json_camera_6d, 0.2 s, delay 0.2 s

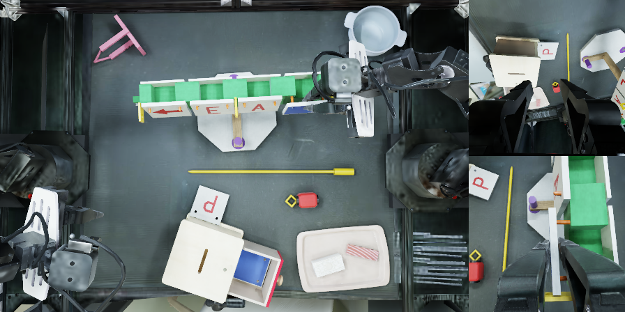R 135 -95 604, -68 10 73, -7 -100 7, 7. L -230 118 554, 43 1 90, 15 -99 -6, 32. Camera 862, -1 -4 -100
{"right": {"position": [0.135, -0.095, 0.604], "rotation": [-0.733, 0.000, -0.680, -0.066, -0.995, 0.071], "gripper": 0.007}, "left": {"position": [-0.230, 0.118, 0.554], "rotation": [-0.892, -0.166, 0.421, 0.154, -0.986, -0.064], "gripper": 0.032}}

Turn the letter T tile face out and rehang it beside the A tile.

{"right": {"position": [0.129, -0.052, 0.594], "rotation": [-0.713, -0.123, -0.690, 0.001, -0.985, 0.175], "gripper": 0.000}, "left": {"position": [-0.132, 0.113, 0.516], "rotation": [-0.695, 0.142, 0.705, -0.245, -0.968, -0.048], "gripper": 0.032}}
